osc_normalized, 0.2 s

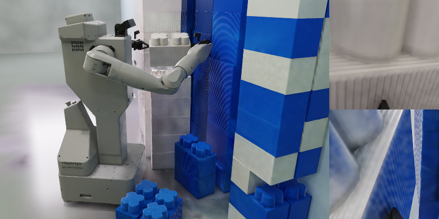R 515 360 960, -46 86 -24, 89 45 -9, 0. L 196 374 977, 97 -23 -8, -24 -97 -8, 0. Camera 532 -1753 1268, -9 93 -34, 100 10 0

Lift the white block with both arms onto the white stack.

[0.002, -0.002, 0.006, 0.011, 0.004, -0.010, 1.00, 0.002, 0.003, 0.002, 0.000, 0.000, 0.000, 1.00]
